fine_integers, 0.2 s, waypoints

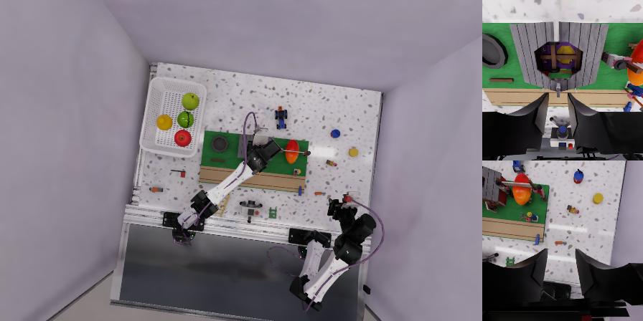R 208 -338 236, 74 12 -66, 15 -99 -1, 49. L 343 8 121, 30 5 -95, 3 -100 -4, 35. Camera 274 52 1429, 4 1 -100, 13 -99 -1
20803,-33755,23599,-27909,-2030,-12691,4892,34289,767,12072,-30624,-359,-4662,3547

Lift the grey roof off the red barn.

20793,-33792,23591,-27924,-2076,-12568,4820,35181,578,11610,-30908,-399,-5141,3546
